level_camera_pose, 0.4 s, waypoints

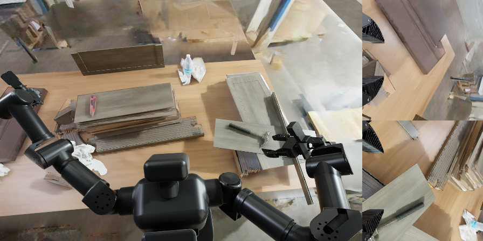R 414 893 443, -47 74 47, 70 0 71, 90. L -832 804 690, -59 64 49, 64 0 77, 55. Camera 1289, -2 83 55, 100 2 0
R603723361453574547570500571090 L292701422441564549564500577055

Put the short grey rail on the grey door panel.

R602726361451575545569501573090
